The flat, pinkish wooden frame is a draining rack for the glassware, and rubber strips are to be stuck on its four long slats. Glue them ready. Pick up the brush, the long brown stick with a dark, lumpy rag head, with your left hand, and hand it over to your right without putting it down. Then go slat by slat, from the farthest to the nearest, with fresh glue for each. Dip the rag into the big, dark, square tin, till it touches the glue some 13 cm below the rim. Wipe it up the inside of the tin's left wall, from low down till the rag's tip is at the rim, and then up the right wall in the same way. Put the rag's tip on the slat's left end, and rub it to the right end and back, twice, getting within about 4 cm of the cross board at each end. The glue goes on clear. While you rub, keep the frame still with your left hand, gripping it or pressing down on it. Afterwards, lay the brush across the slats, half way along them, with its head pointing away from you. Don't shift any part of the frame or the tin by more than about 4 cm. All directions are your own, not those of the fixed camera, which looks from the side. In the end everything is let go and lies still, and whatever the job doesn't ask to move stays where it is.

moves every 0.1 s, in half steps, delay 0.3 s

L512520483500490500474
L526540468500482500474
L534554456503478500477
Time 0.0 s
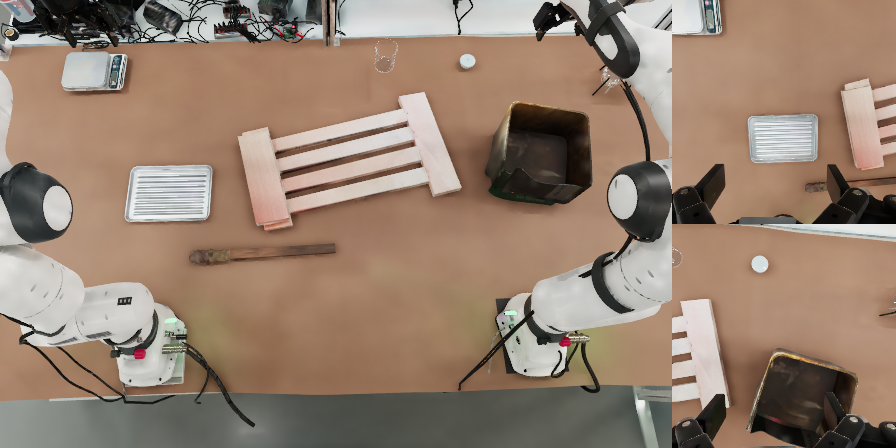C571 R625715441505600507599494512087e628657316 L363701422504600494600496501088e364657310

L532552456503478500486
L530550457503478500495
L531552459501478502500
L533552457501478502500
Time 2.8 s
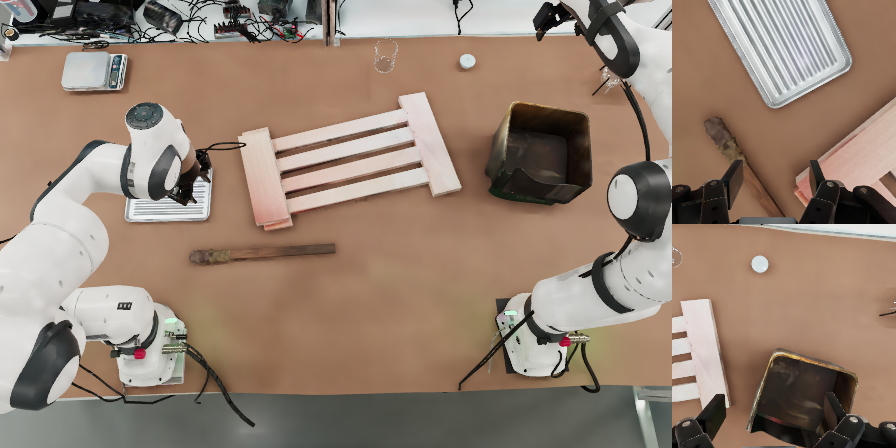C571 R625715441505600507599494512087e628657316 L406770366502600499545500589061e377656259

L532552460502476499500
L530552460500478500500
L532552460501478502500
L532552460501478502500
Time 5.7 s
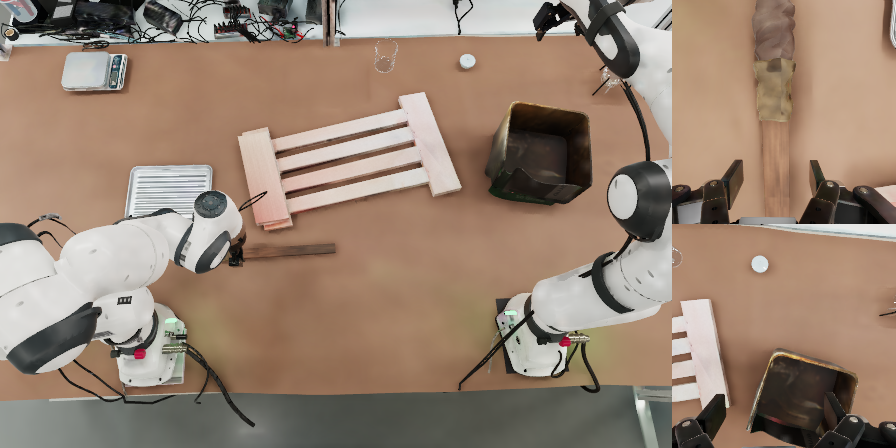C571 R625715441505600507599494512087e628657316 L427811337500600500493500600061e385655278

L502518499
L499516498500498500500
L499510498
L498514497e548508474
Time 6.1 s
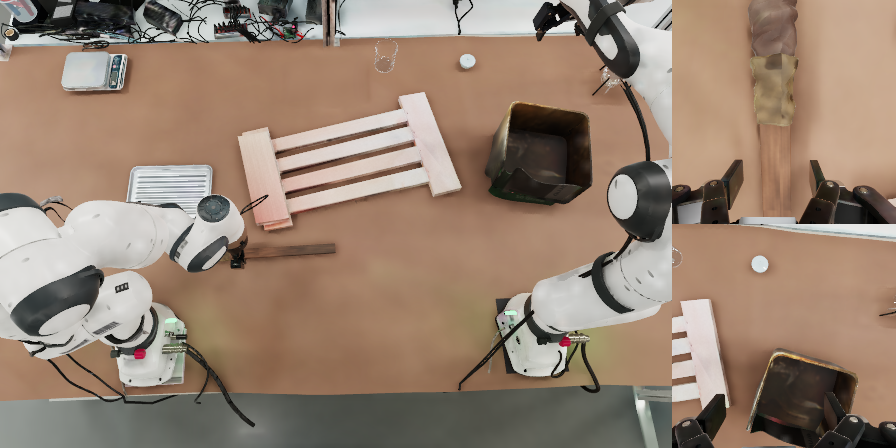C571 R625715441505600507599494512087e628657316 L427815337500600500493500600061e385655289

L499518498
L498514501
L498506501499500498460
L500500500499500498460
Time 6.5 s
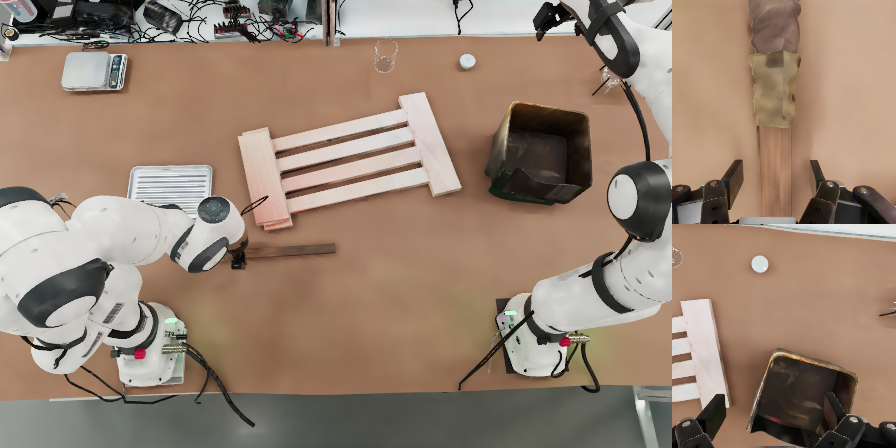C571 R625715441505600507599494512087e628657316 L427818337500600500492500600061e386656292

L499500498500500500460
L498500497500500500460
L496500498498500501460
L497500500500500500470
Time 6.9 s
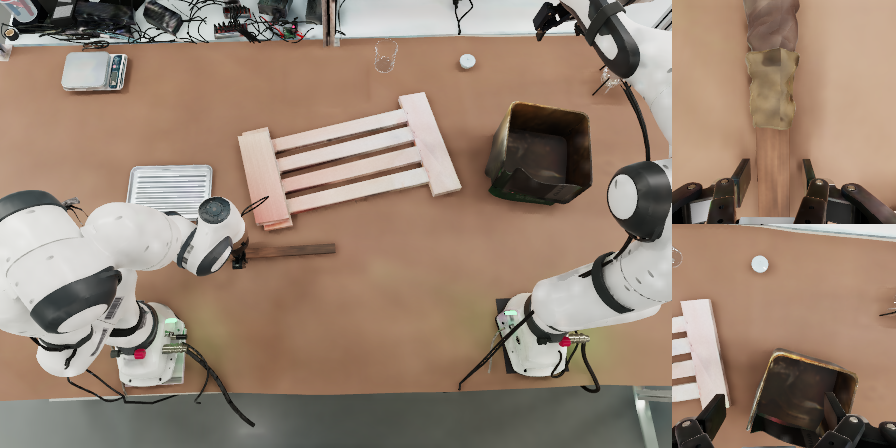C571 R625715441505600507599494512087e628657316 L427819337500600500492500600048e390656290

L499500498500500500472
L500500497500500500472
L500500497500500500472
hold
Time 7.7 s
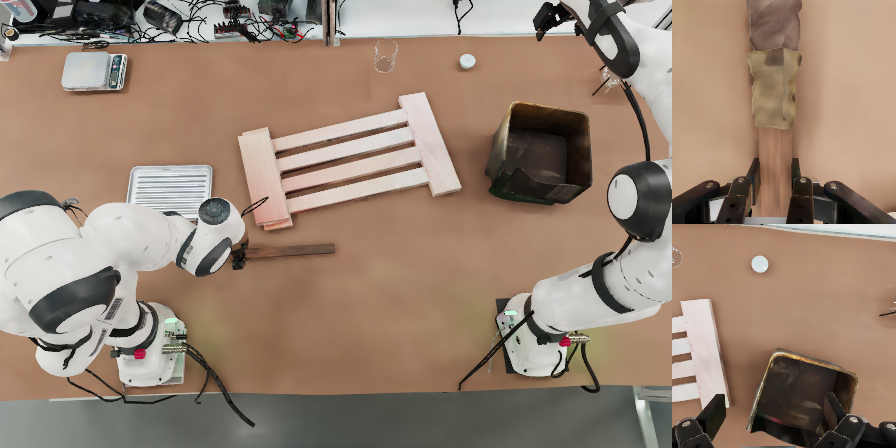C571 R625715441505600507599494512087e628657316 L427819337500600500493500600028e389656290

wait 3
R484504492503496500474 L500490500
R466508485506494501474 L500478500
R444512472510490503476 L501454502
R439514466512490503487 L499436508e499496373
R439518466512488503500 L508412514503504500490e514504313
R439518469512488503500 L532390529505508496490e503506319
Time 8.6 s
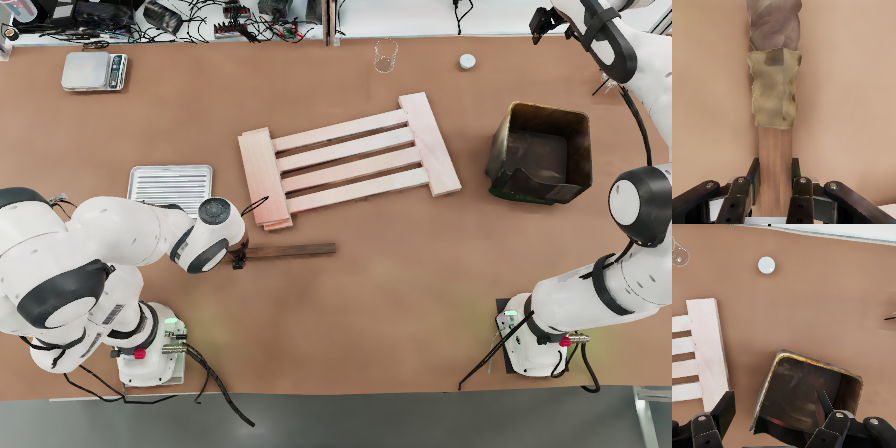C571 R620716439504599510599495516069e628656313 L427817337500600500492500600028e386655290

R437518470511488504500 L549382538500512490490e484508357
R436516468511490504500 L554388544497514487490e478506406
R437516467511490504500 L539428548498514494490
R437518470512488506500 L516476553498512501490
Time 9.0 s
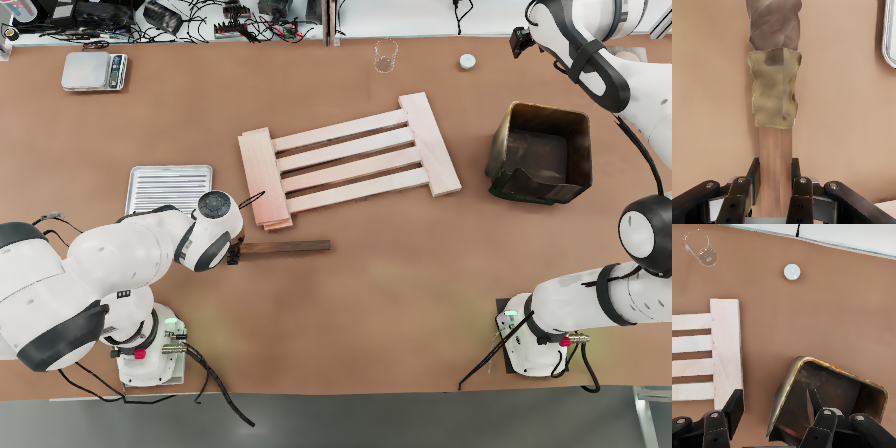C571 R608719434501598517597495523061e628654303 L423811339495600501493499600028e388655277

R439518469512488506500 L526478563499514498490
R440518470512488506500 L533468563499516498490
R437518470511488504500 L531470557498514501490
R435520471511488504500 L529474558500514500490
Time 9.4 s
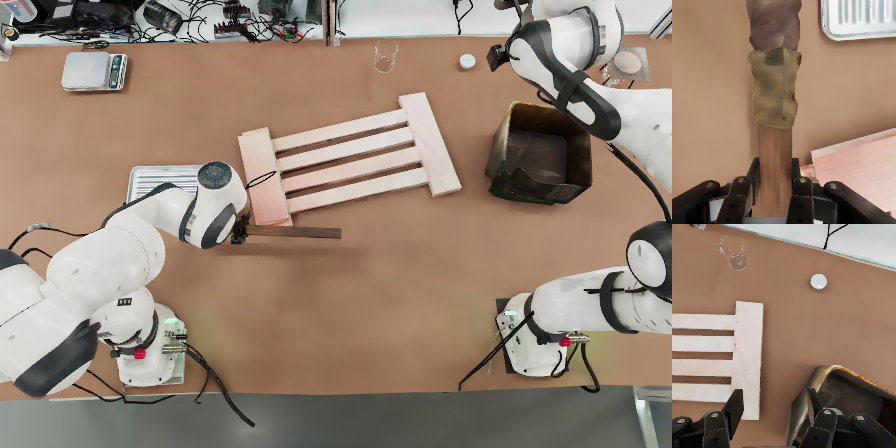C571 R593723427496597526595496532061e628653294 L432795350500600500504500600028e385656270

R437520473512490506500 L527474562500514500490
R437520473510490507500 L528474559500514500490
R438520472510488507500 L530472560500514500490
R437520473510488507500 L532472561500514500490
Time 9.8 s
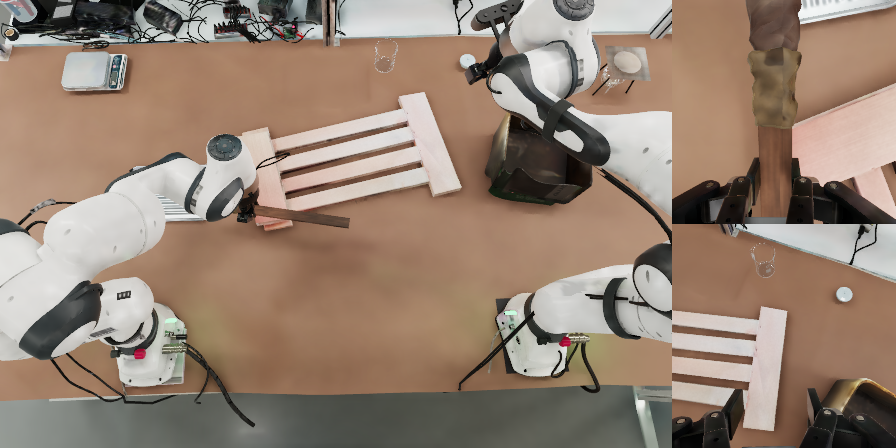C571 R580726421490594532592496540061e628653288 L438790362500600500515500599028e384655282

R438520474510488507500 L528472559498514501490
R438520474510488507500 L528472559498514501490
R436520476510488507500 L529470561500514500490
R436522476510490507500 L529470561501514502490
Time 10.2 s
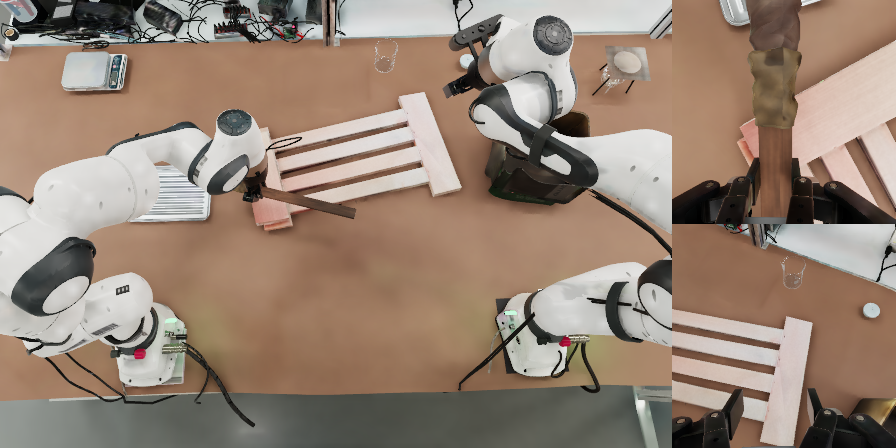C571 R566730416483591538588497547061e629653284 L443785374500600500525500597028e379655296

R438522474510490507500 L528470559501514502490
R437524477509488508500 L529470561500514500490
R436526478509488508500 L527470562500514500490
R434526483509488508500 L528470559500516500490
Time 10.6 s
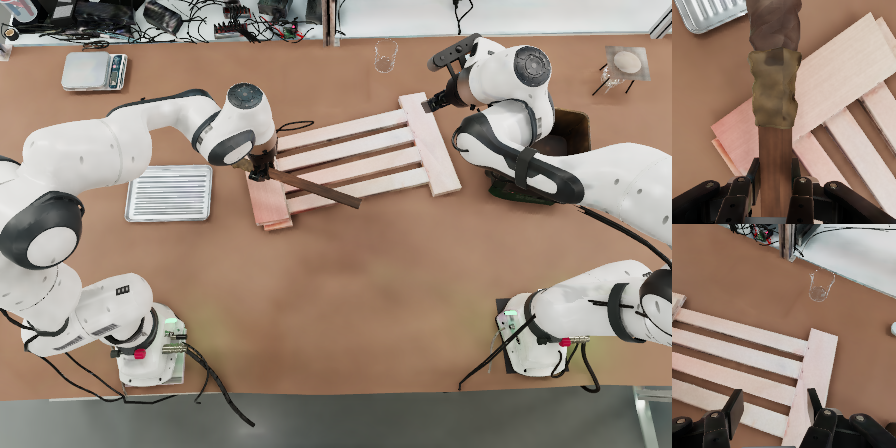C571 R553735411475587543584497554061e628653283 L448780386500600500536500593028e372659312

R434524480509490508500 L530468560500516500490
R434524480509490508500 L528468559500514500490
R435526481509488508500 L527470562498514501490
R435528481509488508500 L527468562500514500490
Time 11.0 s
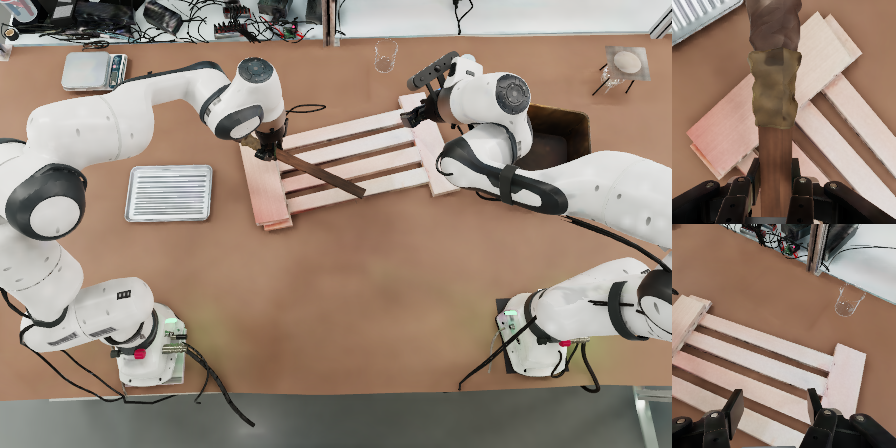C571 R539739406467583546579498561061e627653286 L454775398500600500546500589028e371664323

R437528483507488510500 L529466561500514500490
R437526483507490510500 L526466561500514500490
R435526484507488510500 L520474543500510500490
R435526484509488508500 L515482529500506500490
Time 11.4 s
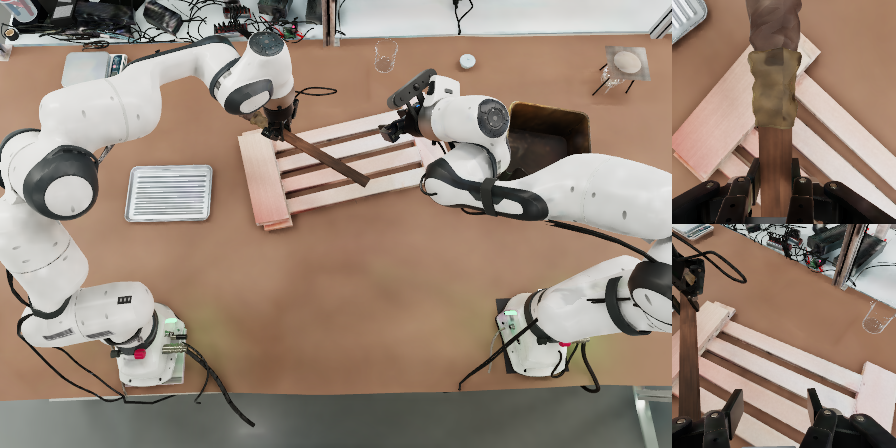C571 R526745402458578547574498568061e623653291 L459770410500600500554500584028e373671333

R435526484507488510500 L508486517500506500490
R461514492505494506500 L507486512
R468514494504494505500 L505490506
R468510494504494505500 L501492502
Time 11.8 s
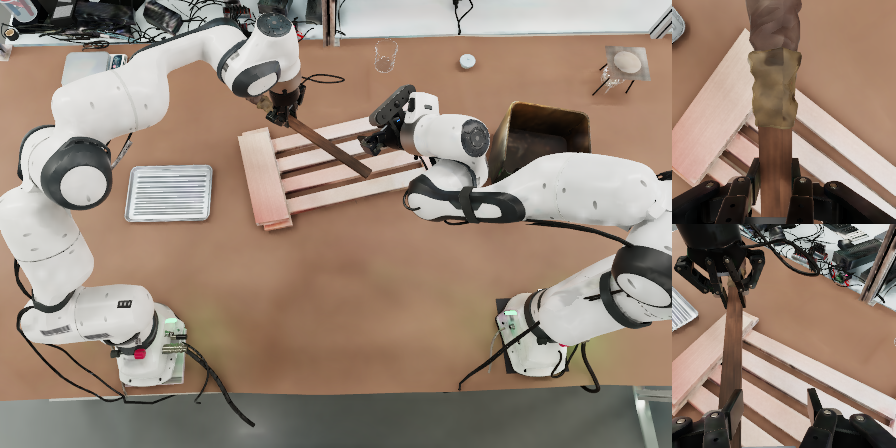C571 R513750398450572547568499574061e617654298 L462767418500600500560500580028e376676338

R457518490503492508500 L501492502
R465516494503494508500 L501492502
R479510499502496506500 L500492500
R479506496502496503500 L500494500
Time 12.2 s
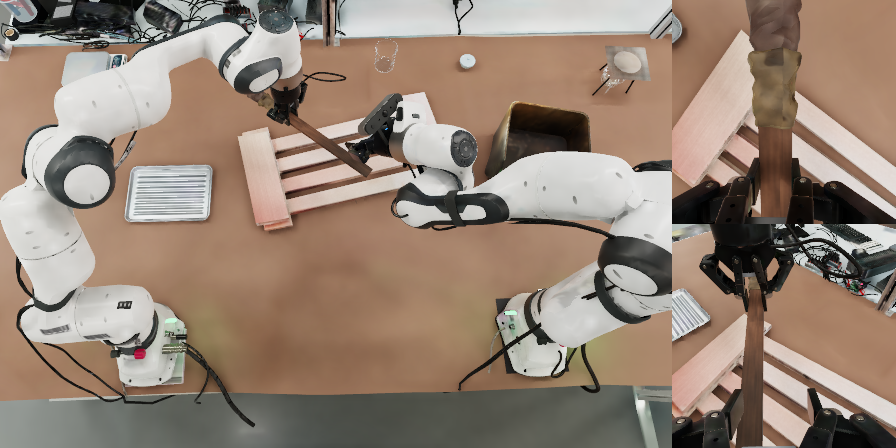C571 R505753395445569547564499576061e613656303 L463767419500600499561500580028e376677339

R481504492
R487504500501498502500
R491504502
R486506498502498503500
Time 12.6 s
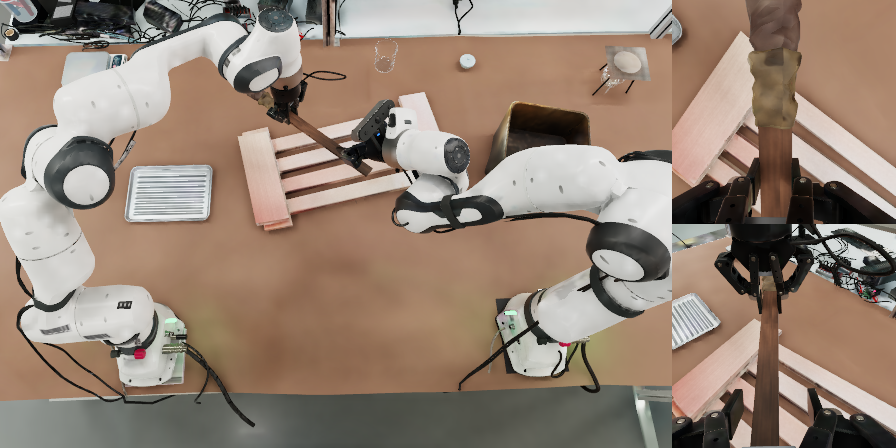C571 R500756394441567546562500579061e611657308 L463765419500600500561500579028e376676339

R485506497
R488504497502498503500
R493502500
hold
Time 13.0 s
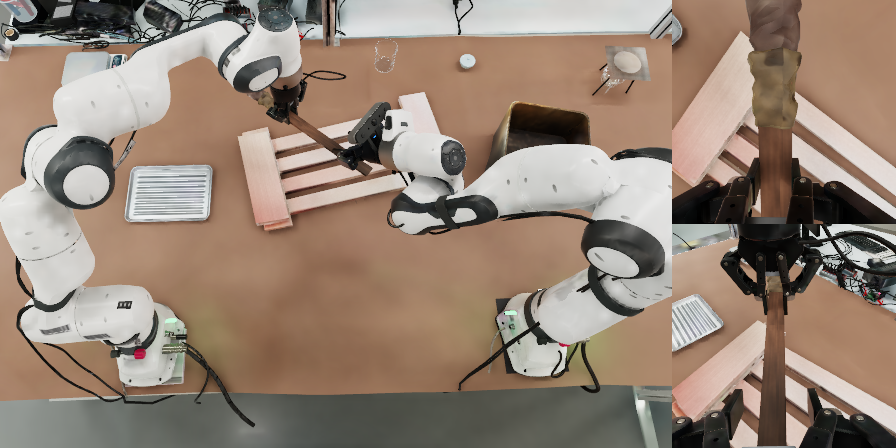C571 R497757394440565546561500579061e609658309 L463765419500600500561500579028e376676339

hold
hold
hold
R490508507
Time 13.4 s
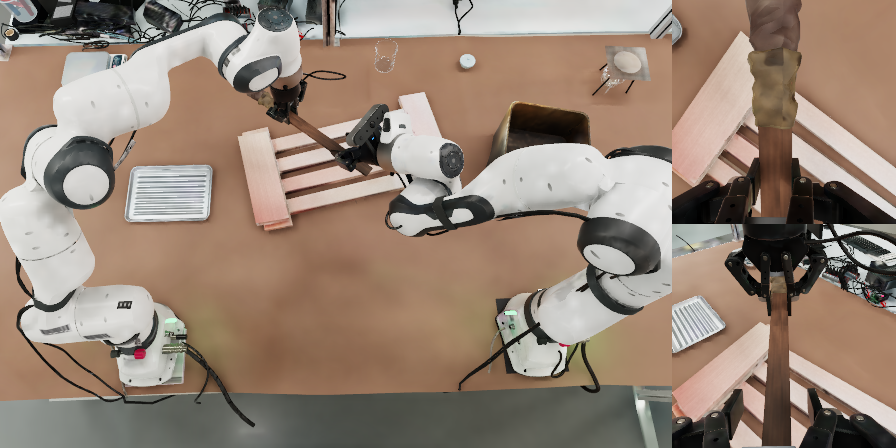C571 R496757393439565546560500580061e608659311 L463765419500600500561500579028e376676339

R483518513
R474526522
R474526522
R479520519
R483516513
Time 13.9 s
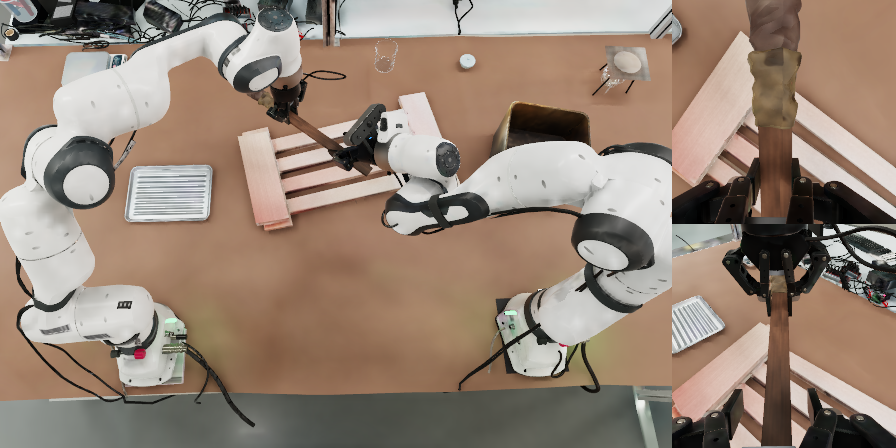C571 R494759395439565546560500580061e606660313 L463765419500600500561500579028e376677339

R486514511
R489512508
R490510507
R490508507
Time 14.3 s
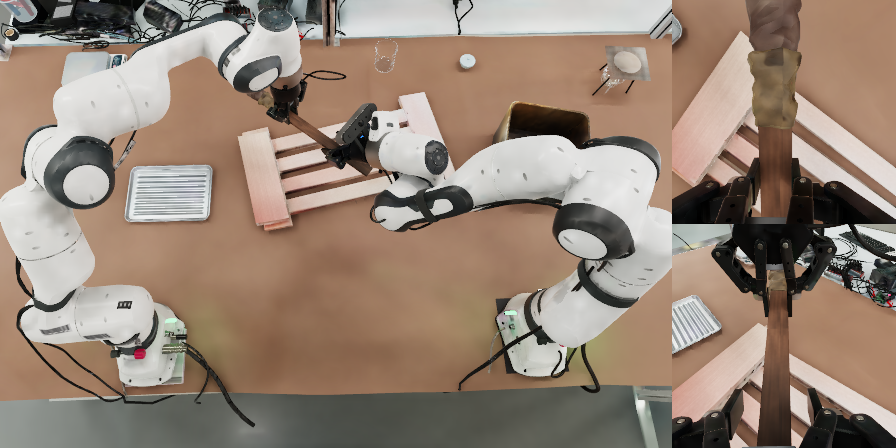C571 R490764398439564546560500580061e601663318 L463765419500600500561500579028e376677339

R490508507
R490510507
R495506506
R498502504500500500460
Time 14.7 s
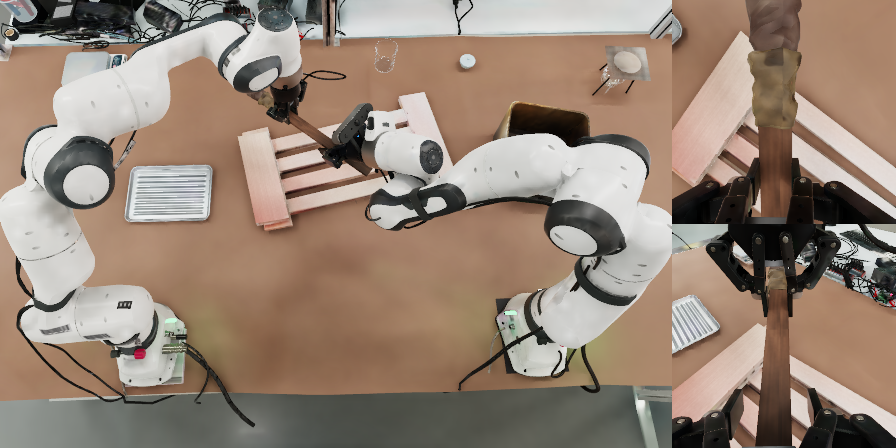C571 R488766400439564546560500580061e599665320 L463765419500600500561500579028e376677339

R500498500500500500460
R500500500499500498460
R500500500499500498460
R500498500500500500463
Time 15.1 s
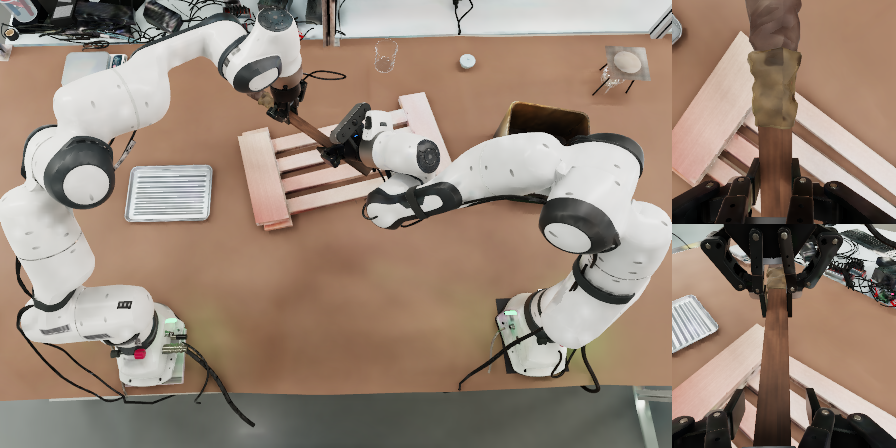C571 R487767401439564546560500580053e598666321 L463765419500600500561500579028e376677339

R503498500502500499471
R503498500502500499471
R503498500502500499471
R500500500
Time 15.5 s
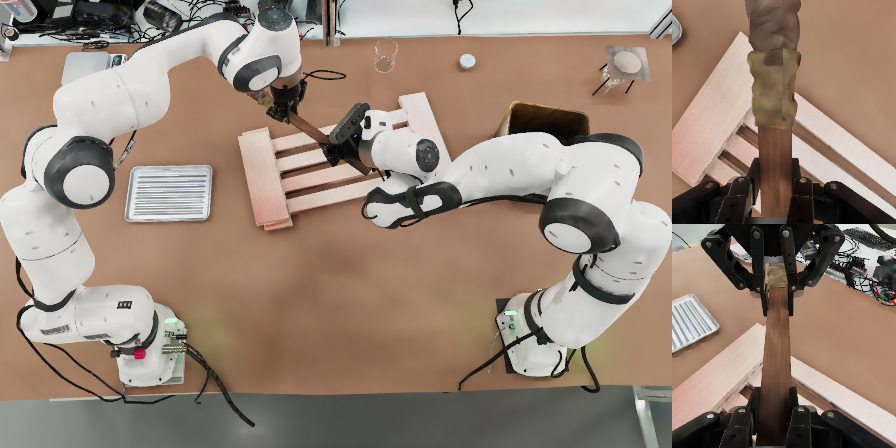C571 R487767401439565546560500580029e598666321 L463765419500600500561500580028e376677339

hold
hold
hold
hold
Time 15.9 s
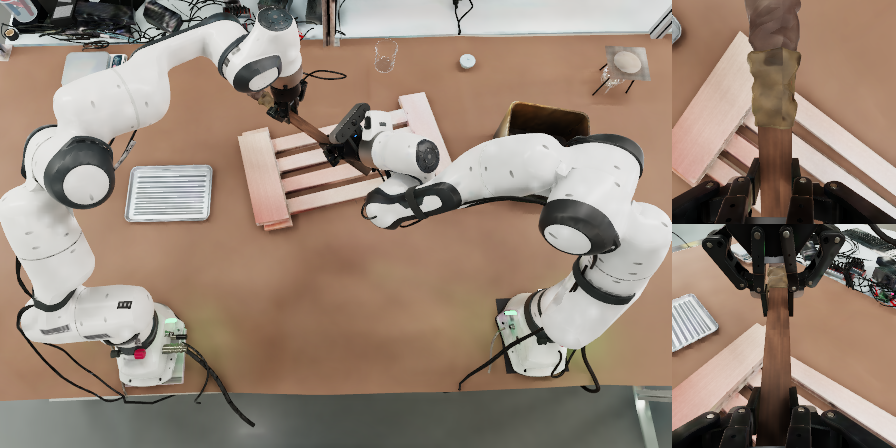C571 R487767401439565546560500580029e598666320 L463765419500600500561500579028e376677339

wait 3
L499500498500500500529
L499500498500500500529
L499500498500500500528
L501498502502498499521
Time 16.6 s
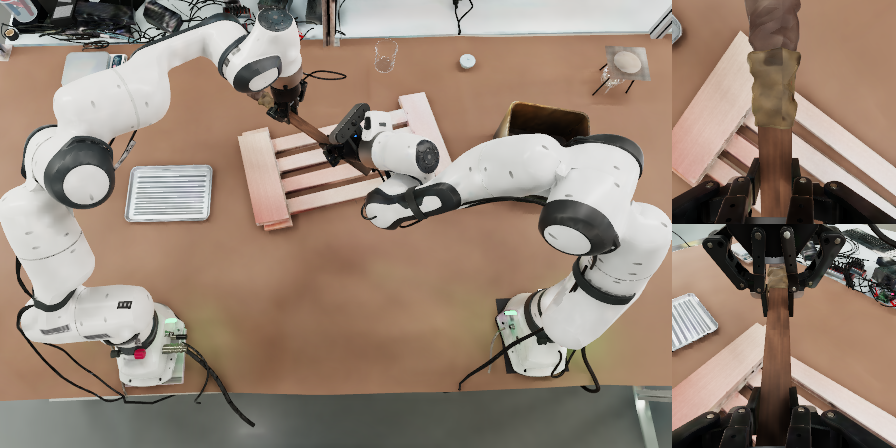C571 R487767400439565546560499580029e597666320 L463765419500600500561500579028e376677339

R498500497 L502498503502498499513
hold
hold
hold
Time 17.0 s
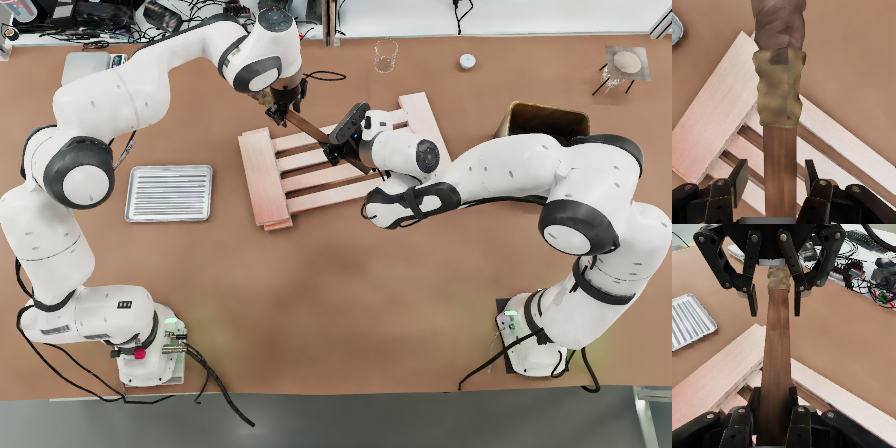C571 R487767401439565547560499580029e597666320 L463765419500600500560500580055e376676339

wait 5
L500470500
L500440500
L497436500
R509492498496500498490 L498438497
R518484497495500496490 L500444497
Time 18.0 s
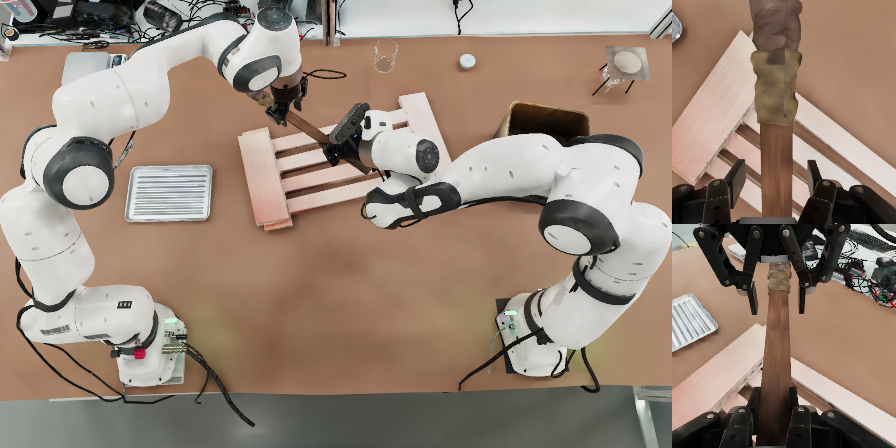C571 R487767401439565546560499580029e598666320 L463763419501600500560499580057e376676338

R525478496495500494490 L497428500
R537468492492502489490 L490452493498504501460
R547460489486502485490 L487490487498506501460
R555444493485502484490 L486516485498506501460
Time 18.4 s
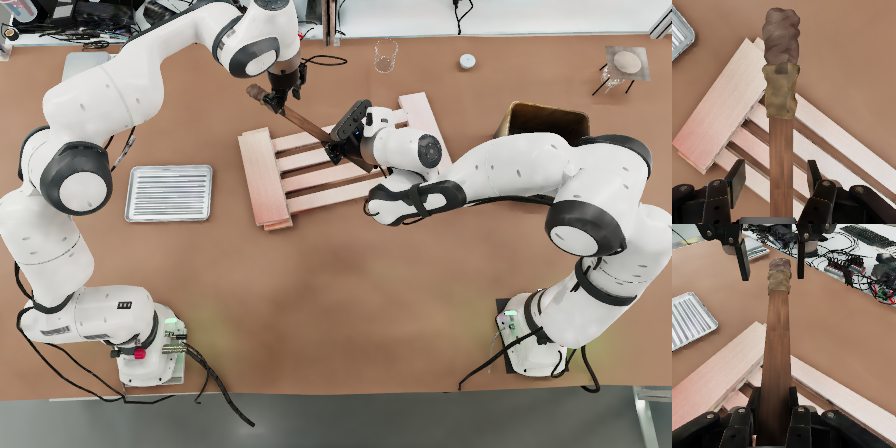C571 R489765401441567545560500580029e601664318 L463750419501600500560499580057e377674336

R555446493487502483490 L476514478500510500460
R550456497487502483490 L469508469500514500464
R548454496487502483490 L462514463502514499473
R548448496485502484490 L465518467502514499482
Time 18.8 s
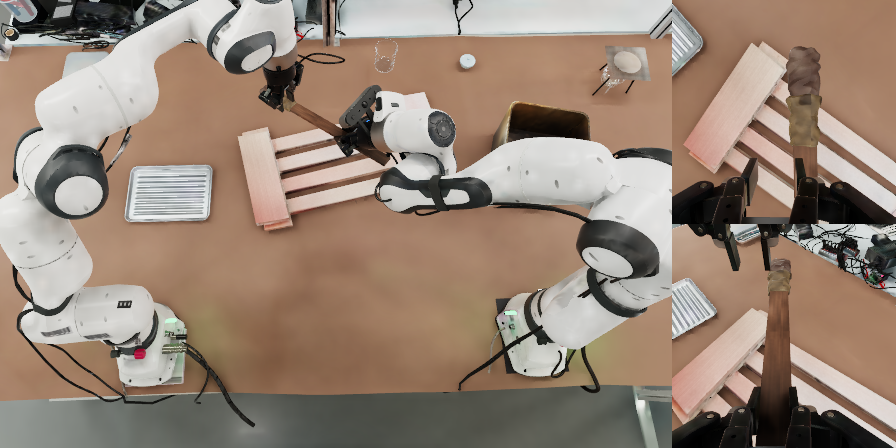C571 R499755399448576539561501579029e609658308 L461747417500600499563501577031e376671333

R550448497485504484490 L466518465500516500492
R549450495485504484490 L466514465500516500500
R549452495485508484490 L466516465500514500500
R552452493483508485490 L465520467500514500500
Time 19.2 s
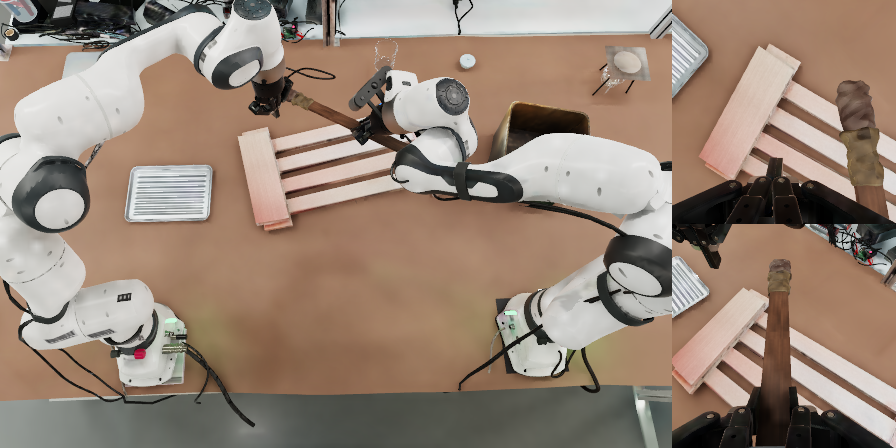C571 R509745398459585532563501578029e617655301 L454750410500600500571500570000e372665325

R551452491483508485490 L467520467500516500500
R553454490485510487490 L470524470502516499500
R553456487485514487490 L471528472502514499500
R555458486485514487490 L473532471500514500500
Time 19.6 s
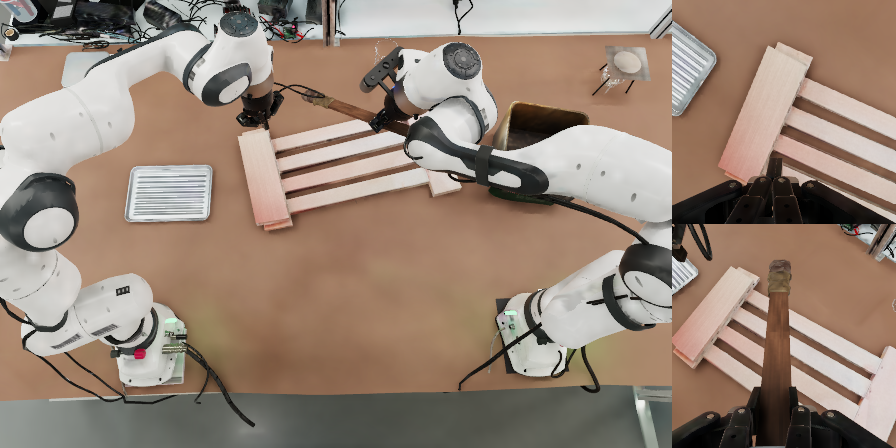C571 R519736397469592525567502575029e621653297 L448753405500600499577501563000e370661317

R556460485483514488490 L477536477500516500500
R557462486484518489490 L481540482500516500500
R558466484486518491490 L484544482500514500500
R558468484486520491490 L486546485500512500500
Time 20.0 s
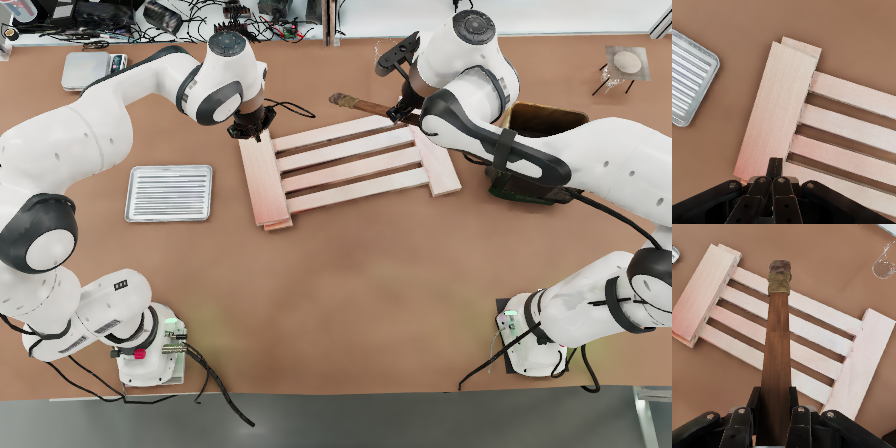C571 R532726394482597515575503567029e624653294 L442760398500600500585500553000e372657308

R559472482485522494490 L490546493502512499500
R556476485486520495490 L494546495500512500500
R558478484488522497490 L496552498500510500500
R558478481488524497490 L498554501500510500500e486514538
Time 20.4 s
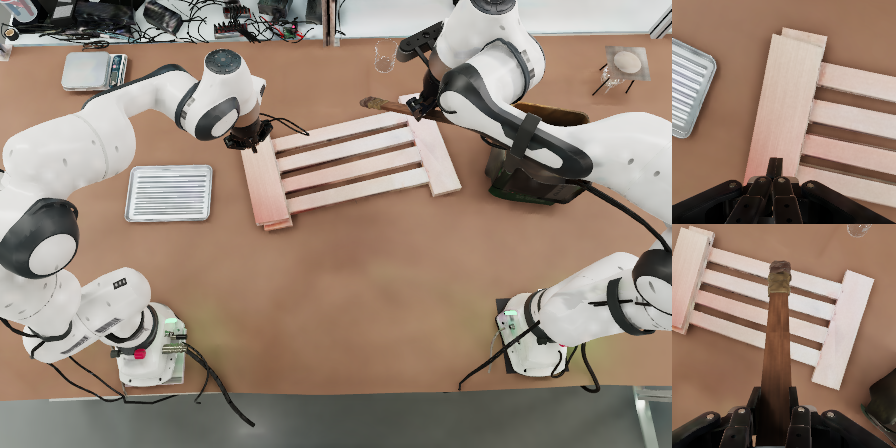C571 R545719391491599507584504554029e626653292 L439768395500600500589500545000e372656307

R553482484489522498490 L501548502501510502500
R555484486487522500490 L500548500501510502500
R559486488487524500490 L500548503501510502500
R558484491490522500490 L498550501500508500500
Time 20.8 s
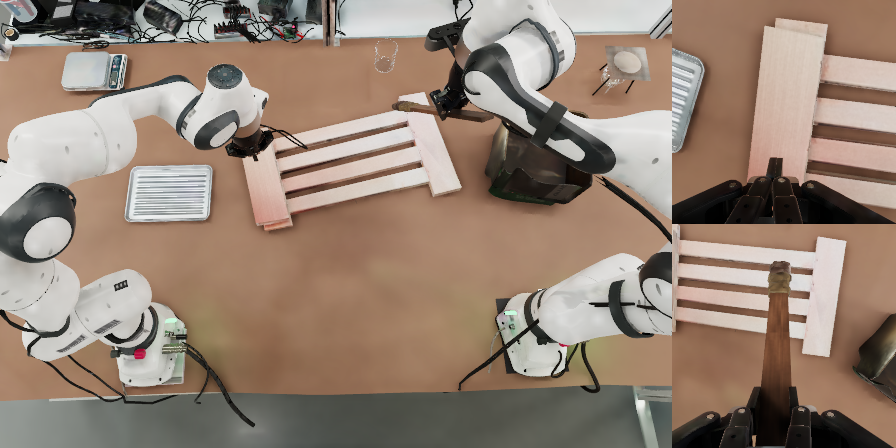C571 R558715388494600499592505538029e629653290 L438779394501600499593500538000e369659313

R557484492491520502490 L501548502500508500500
R558486491488522501490 L501544502502508499500
R565490496488522501490 L501548502502508499500
R564488499490520503490 L498552501
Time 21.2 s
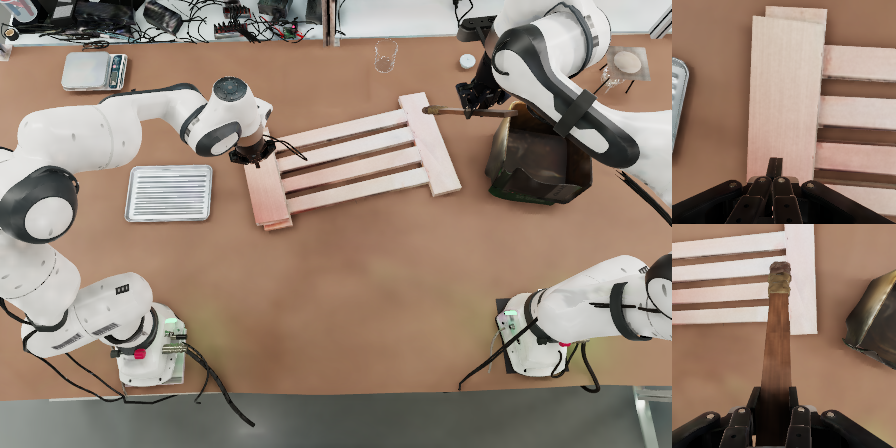C571 R571711386495600492598507521029e631653287 L438789394500600499595500532000e367662320

R560488497492520503490 L500550503501504502500
R565488496491520504490 L501548502
R566490497492516503490 L502536503
R564492499492514503490 L501524504
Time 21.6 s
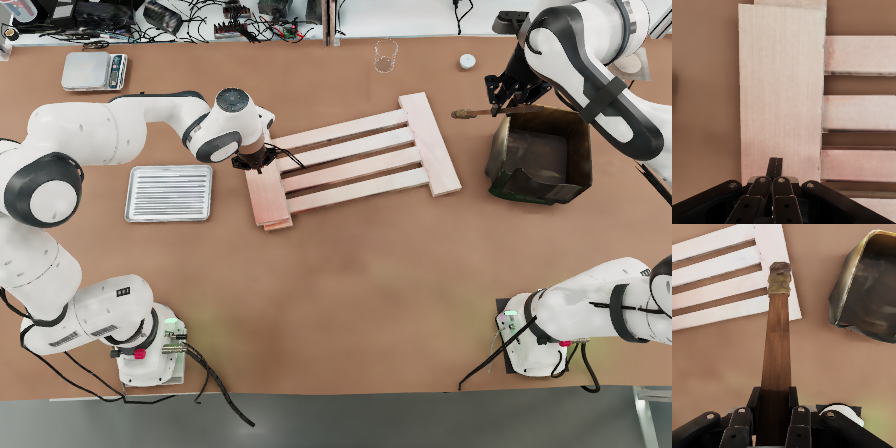C571 R585709385493599486600508504029e633653285 L438799394501600500596499527000e366666326

R564492502492514503490 L501516504
R567492499492514503490 L501516502
R567494499495510504490 L501516502
R566494497497508502490 L500514503
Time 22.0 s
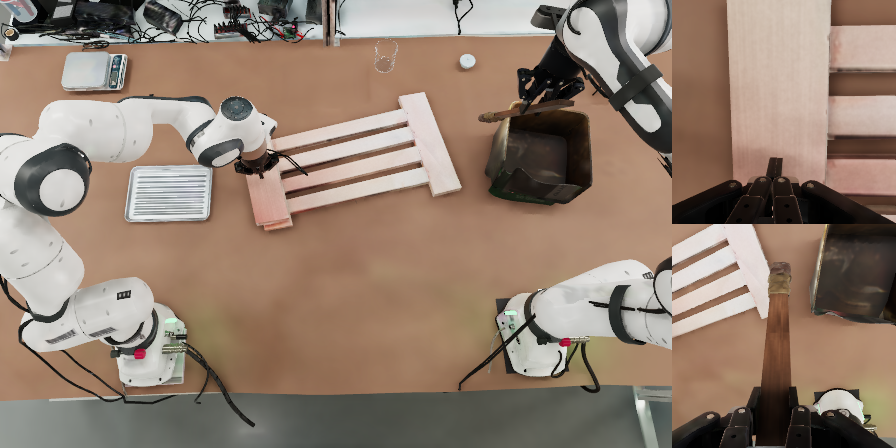C571 R599707385489598482599509490029e635653283 L438806394500600500596500527000e366669331

R567498492 L500510503
R567500489 L501508502
R566504487498500501490 L501506502
R559524488 L500506503
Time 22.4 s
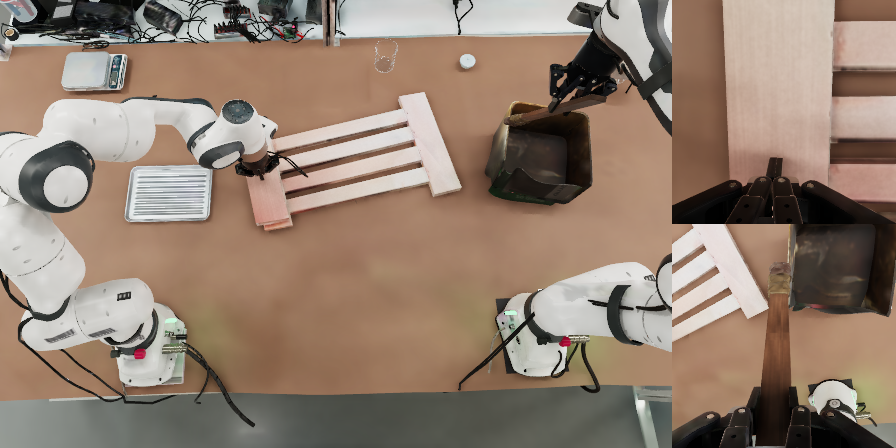C571 R614705384486597479598510482029e637653282 L438808394500600500596500527000e366671333

R551544491 L500506503
R542554493 L501506502
R524560495 L502506503
R509566498502498499490 L502506503
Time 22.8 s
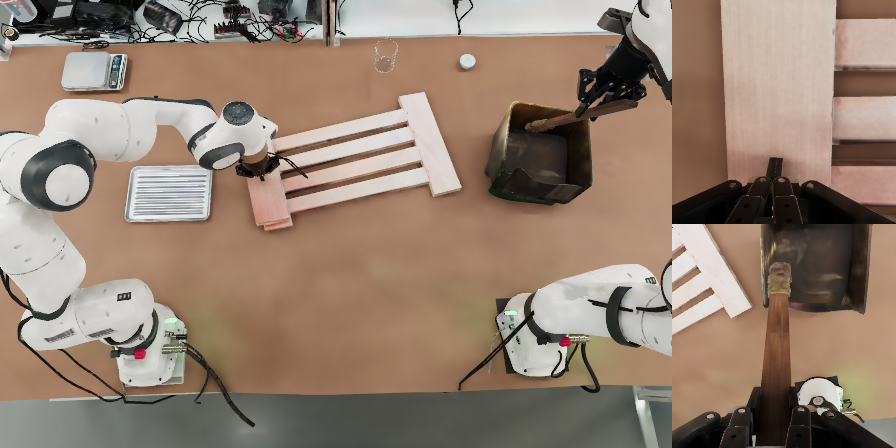C571 R628708381486597478598510480029e638654280 L438810394500600500596500527000e366671334

R500576500 L501506502
R501576502 L500508500
R503572500503500500490 L500510500
R504572499 L500512500
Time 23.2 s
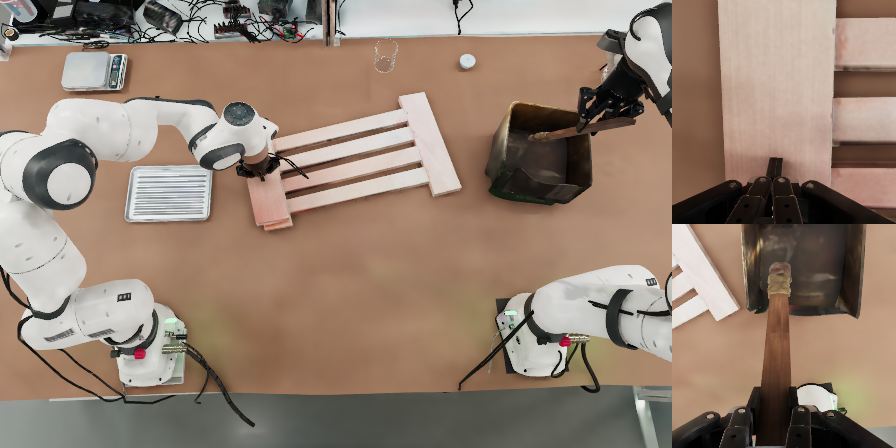C571 R633721380487597478598509481029e639654277 L438810394500600500596500527000e367672334

R502568499 L500514500
R501560502502498499490 L500516500
R501546502 L500516500
R500538503 L500518500
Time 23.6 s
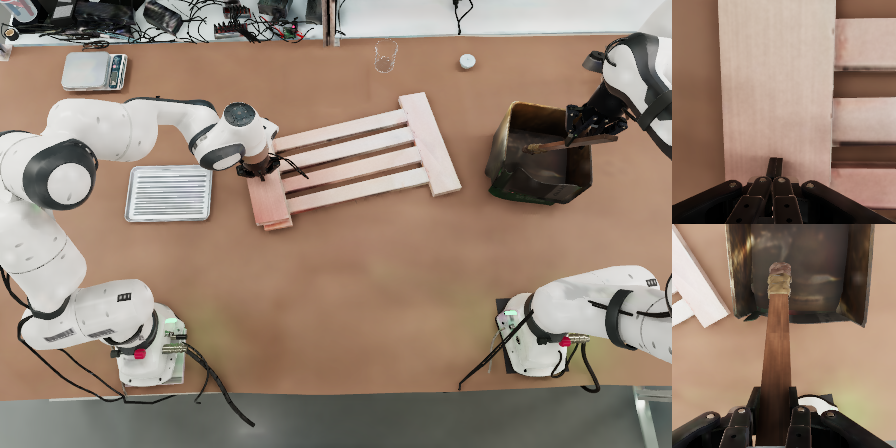C571 R634735379488597478598508480029e639654276 L438810394500600500596500527000e367672334

R500532503 L500518500
R501524504 L500518500
R500518503 L500518500
R498516504 L500518500
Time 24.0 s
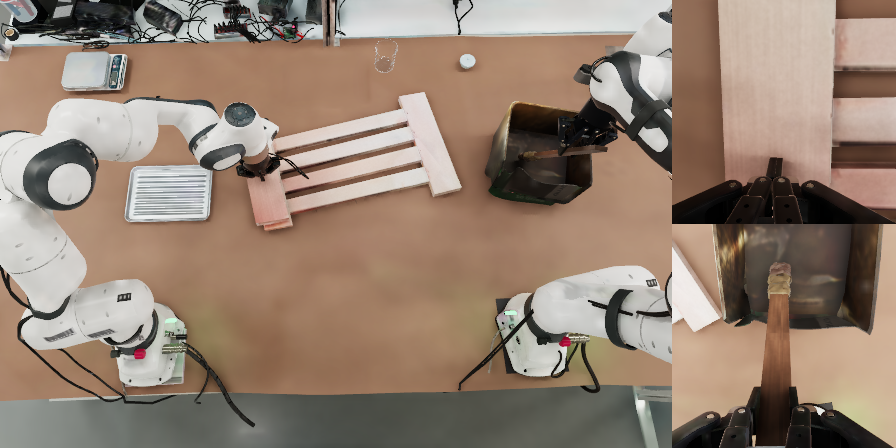C571 R634744379489597478598507481029e639654276 L438810394500600501596500527000e367672334

R500518503 L500518500
R500520503 L500518500
R501518504 L500518500
R500516503500500500490 L500518500
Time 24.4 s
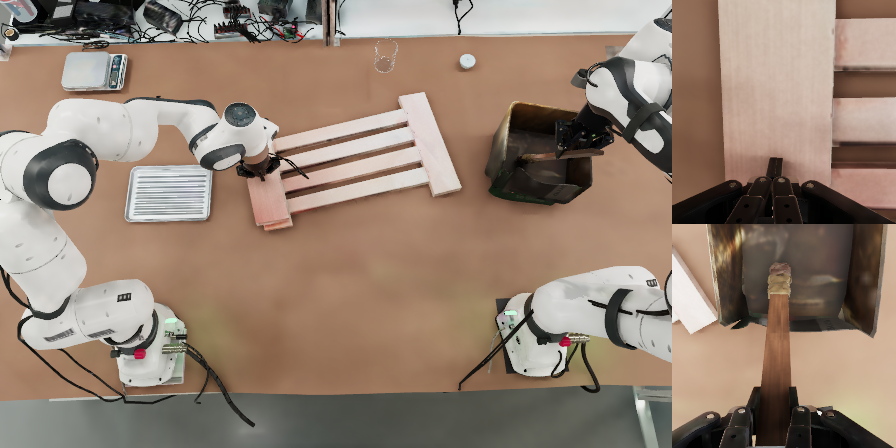C571 R634748379489597478598507481029e639654277 L438810394500600501596500527000e367672334

R500512503 L500518500
R498508504 L500518500
R498504504 L500518500
R498504504 L500518500
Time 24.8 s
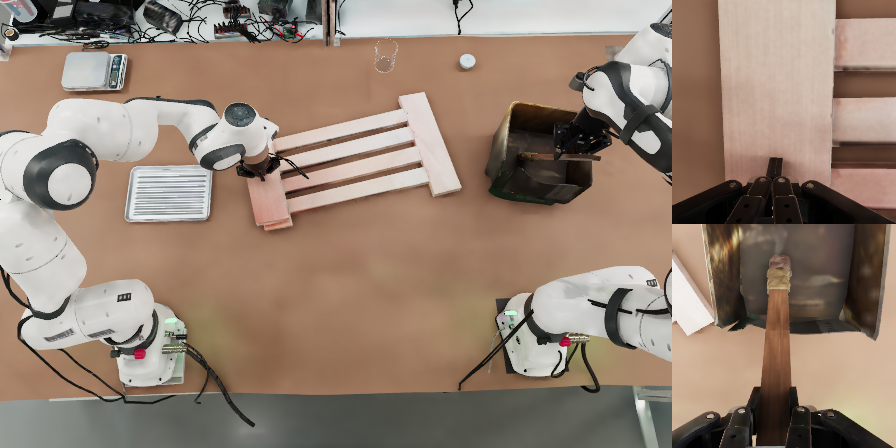C571 R635750379489597478598507481029e639654277 L438810394500600501596500527000e367672334

R498504504 L500518500
R498504504 L500518500
R497504502 L500518500
R498502501 L500518500
L500518500
